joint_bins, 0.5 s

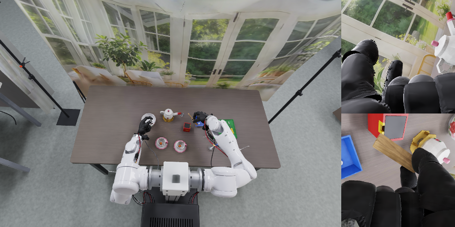R joints -72 -49 61 -97 -11 21 32, 497 -143 163, 3 91 -42, -86 23 46, 8, tips 18 -132 190, 17 -155 186, -3 -123 118, 10 -123 107, 24 -121 99. L joints 103 -75 -86 -89 -36 -7 -16, 472 169 193, 47 -61 64, 77 -7 -63, 28, tips -22 121 197, -21 158 195, -28 122 116, -12 121 111, 6 120 103. Camera -155 36 1408, 49 -1 -87, 2 -100 2

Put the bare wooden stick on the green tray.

127 145 124 136 114 102 126 0 128 128 128 128 128 128 128 128 128 128 128 128 128 128 128 127 143 111 139 113 130 109 84 128 128 128 128 128 128 128 128 128 128 128 128 128 128 128
